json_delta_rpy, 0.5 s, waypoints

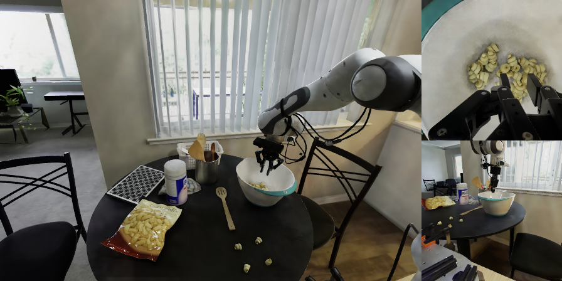R 634 23 189, -2 14 -99, 78 62 7, 26. Camera -89 521 736, 87 -26 -42, -28 -96 2

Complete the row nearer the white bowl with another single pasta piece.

{"arm": {"position": {"x": 22.5, "y": 10.8, "z": -107.9}, "rotation": {"roll": 2.8, "pitch": 0.1, "yaw": 0.4}}}
